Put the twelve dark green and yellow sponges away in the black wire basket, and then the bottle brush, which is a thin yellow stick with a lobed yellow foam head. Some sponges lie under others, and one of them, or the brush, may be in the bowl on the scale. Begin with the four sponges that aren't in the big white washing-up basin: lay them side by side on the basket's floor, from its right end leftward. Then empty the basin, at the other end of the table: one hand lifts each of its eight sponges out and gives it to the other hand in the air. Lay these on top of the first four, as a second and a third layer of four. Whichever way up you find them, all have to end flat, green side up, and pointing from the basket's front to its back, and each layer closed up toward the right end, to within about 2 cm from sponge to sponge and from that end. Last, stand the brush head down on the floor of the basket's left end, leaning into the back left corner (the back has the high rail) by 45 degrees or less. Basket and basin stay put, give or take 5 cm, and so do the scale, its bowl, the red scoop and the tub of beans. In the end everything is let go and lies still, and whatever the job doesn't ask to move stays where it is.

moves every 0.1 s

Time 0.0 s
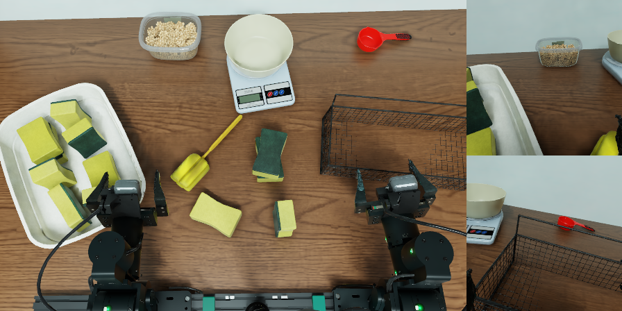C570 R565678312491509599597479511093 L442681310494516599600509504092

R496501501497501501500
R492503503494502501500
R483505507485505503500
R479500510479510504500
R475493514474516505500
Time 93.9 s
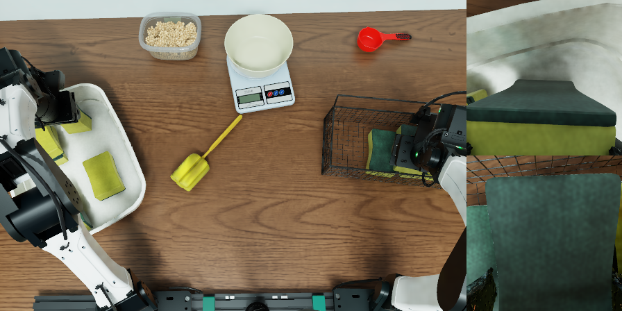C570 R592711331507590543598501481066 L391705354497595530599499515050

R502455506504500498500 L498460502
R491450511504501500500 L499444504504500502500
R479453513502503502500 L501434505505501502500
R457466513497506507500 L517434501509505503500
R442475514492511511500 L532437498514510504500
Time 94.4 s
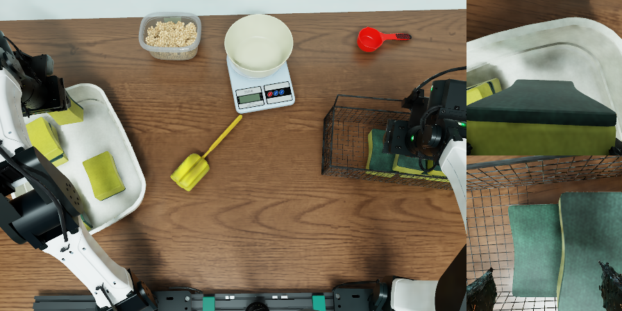C570 R580696333500593537599506485066 L393688353497595530599499514050

R431483516489514513524 L555445490517516504500
R429490516487517514524 L570451485520520503500
R427492515486519515512 L577458482520522502500
R426490515485520516500 L579463480518522501500
R422490516485520517500 L578469480518522500500
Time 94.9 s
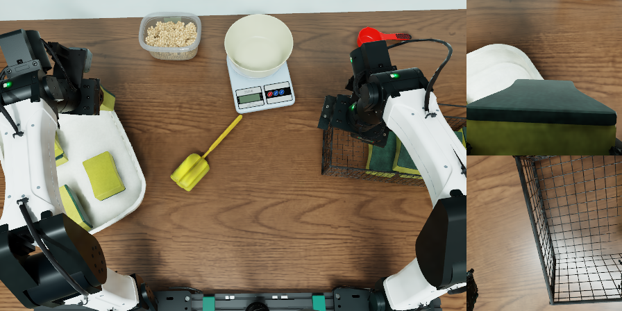C570 R547692337488598515594516471090 L421671349502585552599505489050

R420490515484519518500 L577473480518522500500
R418491514484518519500 L574489478517522500500
R417491513483518519500 L573504478517521501500
R418491512482517519500 L571522476515520501500
R419491511481516519500 L569532475514519501500
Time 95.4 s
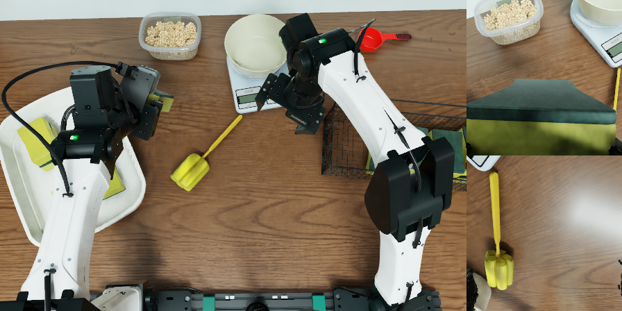C570 R513689343468595496584526452090 L453671344519569570591514461050

R436493508485514516500 L565536475513518502500
R452495505488511512500 L563537475513517502500
R475495502491508507500 L559536476513515502500
R488497503495506504500 L556536476512514503500
R496499502497504502500 L540529480509509503500
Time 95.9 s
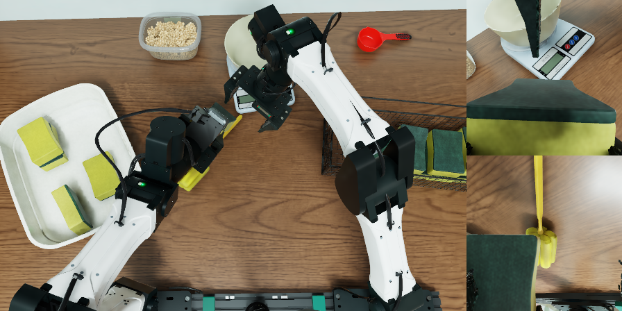C570 R498687344457589489576529442090 L480683337538554575578525443050

R499500502498503501500 L526526485505506503500
R500501502499503501500 L509518492502501503500
R500502501 L501510495
R501503500 L497504497
R501503500 L497503497
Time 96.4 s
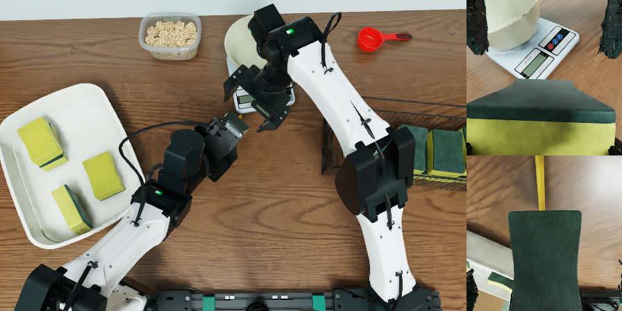C570 R497687344456589488574529440090 L487689334540552575574529440050

R501503500 L498503496
R501503500 L498503496
R501503500 L499502497
L499499498
L500497499
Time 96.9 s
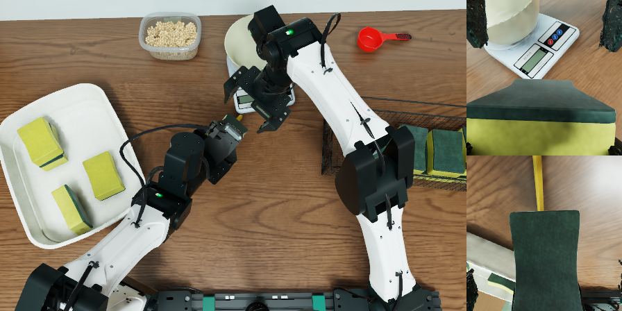C570 R497688344456589488574529439090 L487691333539553575575529440050

L500497499
L500496500
L500497500
hold
hold
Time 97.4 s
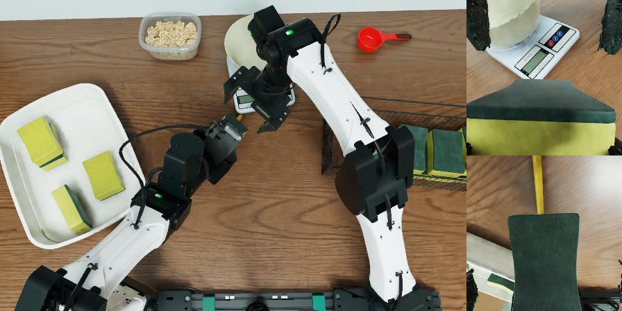C570 R497688344456589488574529439090 L487690333540552576575530440050

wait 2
R494508498499500500500
R487518496
R482529494
R478535490
R484526491497500499495
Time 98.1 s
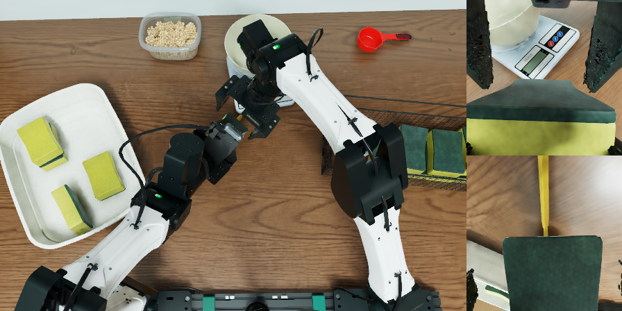C570 R492696343455588489574531440090 L487690333540552576575530440050

R492516493497501499495
R498509498498501499494
R500506499498501499494
R499504499498501500494
R499504499498500500494
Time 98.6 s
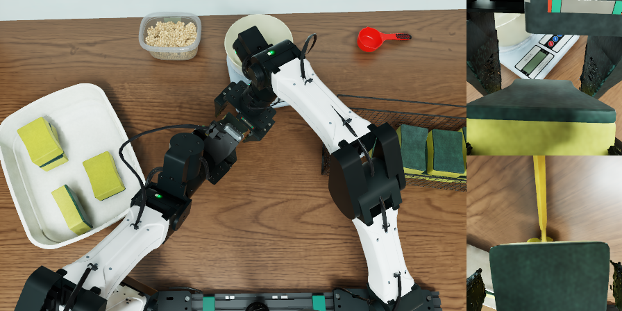C570 R491699342455589488574529439080 L487690333540552576575530440050

R499504499498500499494
R500504499499500499494
R500502500499500500494
R500499500500500500494
R499498500500500500494
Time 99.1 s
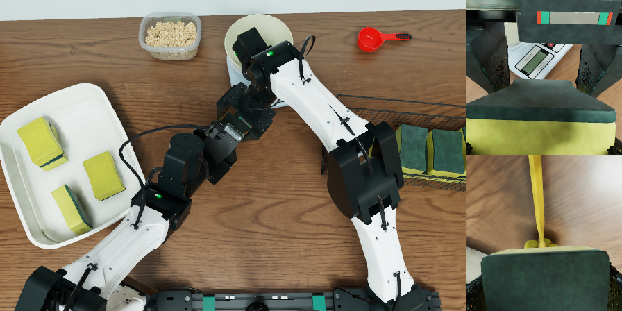C570 R491700342455588487574528439068 L487690333540552576575530440050

R500498500500500500494
R499498501501500500494
R499498501501500500494
R499498501501500500494
R499498501501500500494
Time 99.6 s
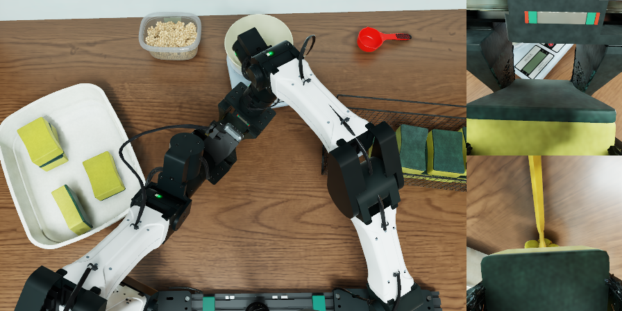C570 R491700342455588487574528439058 L487690333540552576574530440050

R499498501501500500494
R499498501501500500494
R500499500501500500494
R500499500500500500494
R500499500500500500494
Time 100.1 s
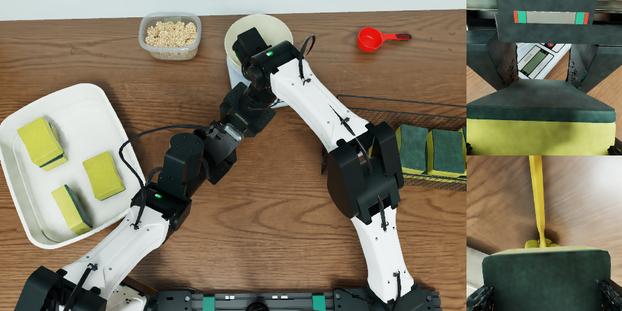C570 R490700342455588487574528439050 L487690333540552576574530440050

R500499500500500500495
R500499501501500500495 L500500500500500500533
R500499500501500500507 L500500500500500500533
L500500500500500500516
hold
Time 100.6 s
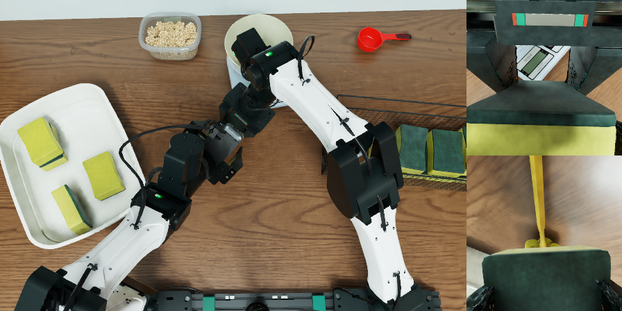C570 R490700342455588487574528439050 L487690333540552576574530440082

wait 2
L497497495
L494493490
R503493500 L483488478498497499500
R505486500 L473487469495495499500
R520472501505498496500 L458489467489486497508
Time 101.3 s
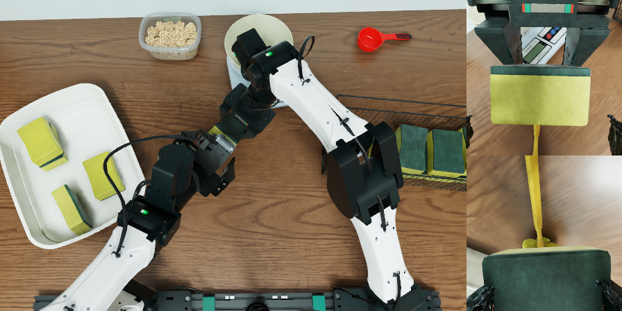C570 R491700340457589485574526438050 L481686324538555574575528441084

R533458503510496493500 L445493470484477495508
R552448508518493490500 L437497473479469493500
R567444512523491488500 L434493477479465492500
R578448510524489485500 L434488485481463491500
R583460504522488482500 L435489489482463491500
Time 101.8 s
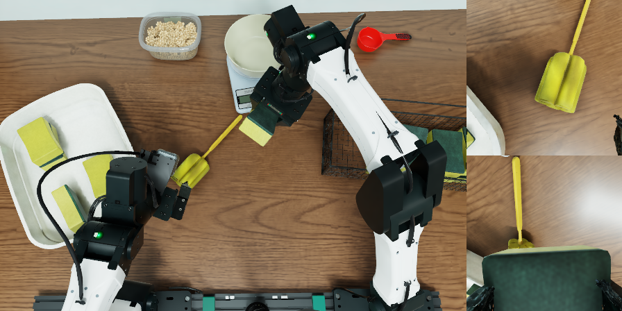C570 R512681342469595501581527449050 L453688309510578562595510472090

R582477502520488480500 L437499503481465491500
R582487500518488479500 L440507516480468491500
R581507501518488479500 L441516526479469491500
R580521501518487479500 L441522529478469492500
R580533497516487478500 L442520531480469493500
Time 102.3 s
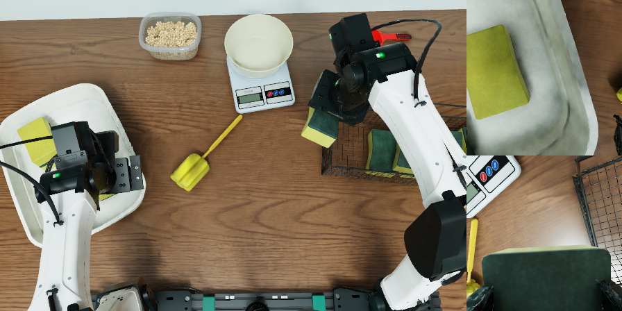C570 R543682344488596526591521464050 L427696315496594535599499515090

R579538495515487477500 L440519532480469494500
R577537494514488478500 L450515524484474496500
R574536493512488478500 L461511518489479498500
R558528492508489482500 L477503509494487500500
R543521492505490485500 L486500505497491501500
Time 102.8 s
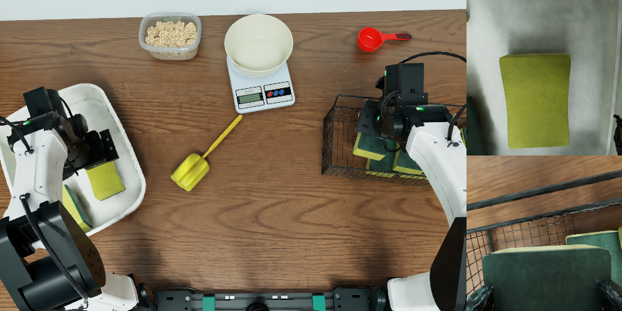C570 R569696344504589545596508475050 L412702323495598517592498539090

R523510495502492490500 L491498503498494501500
R512502496501494494500 L493499501498495500500
R507498498501497496500 L493500501498496500500
R506498498501498497500 L493500501498496500500
R506498498 L494500501498497501500
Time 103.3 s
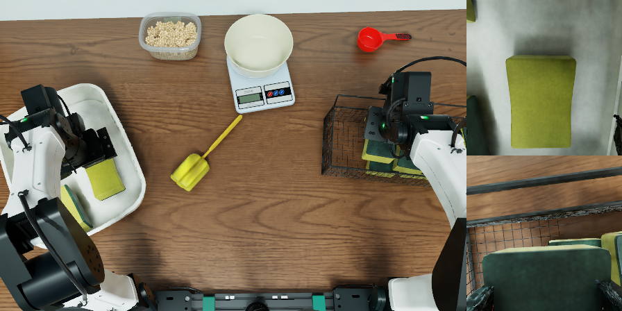C570 R573699343507588547598502482050 L411701323494599515590499543090

R506499498 L497500501
R505499499
R503499500
hold
hold
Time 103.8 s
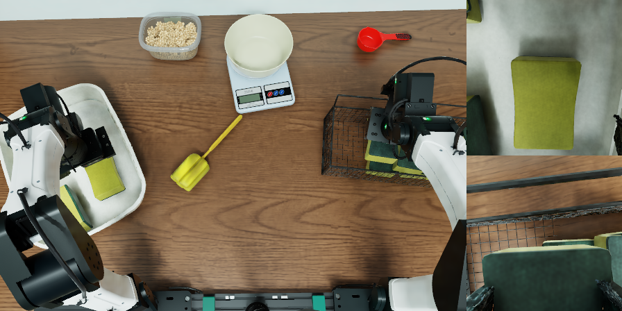C570 R575698343508588547598500482050 L410701323493599514590500544090

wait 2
R502511500 L501511501
R503522499 L501521502
R504533496 L501538503
R504540495496499501500 L503553499498501498500
R507535495495499501500 L504553495496501498500
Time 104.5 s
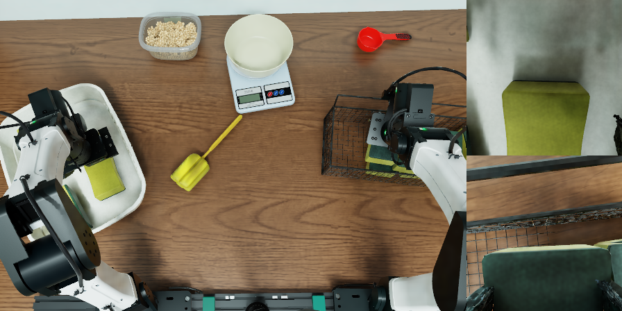C570 R577705343510586551598500481050 L408712327492598517590500544090

R510528493494499501500 L505545493496501498500
R507517495496498502517 L505527494498501498495
R503513498497498502517 L505517493498501498495
R496513498497497503509 L506510493498501499494
R493513498497497503500 L506509494499501499494
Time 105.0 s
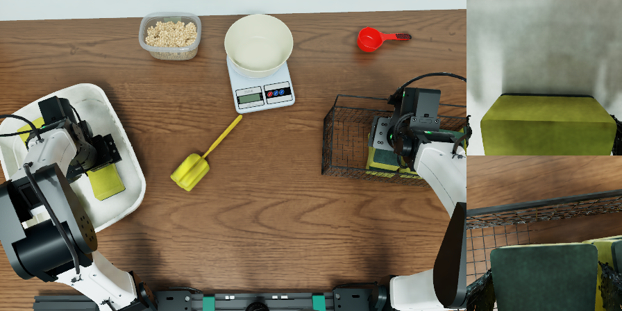C570 R581708343512586550598498480066 L408719327492599515590500544082

R493513498496498503500 L505508493499501499494
R493512498496498503500 L505508493498501499494
R493512498496498503500 L505506494498501499494
R493512499496498503500 L503503497500501499494
R493512499496498503500 L502502498500501499494
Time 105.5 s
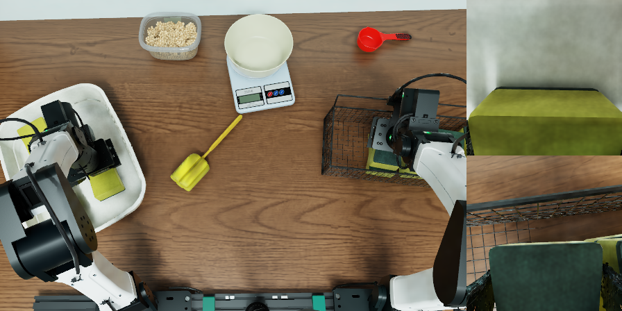C570 R581708342511586549598498481066 L409721326493599514590500544072

R494509499497498502500 L502501500500501499494
R495503500 L501499502500501500494
R497501500 L501499501500501500494
L500499501500501500494
L501499501500501500494
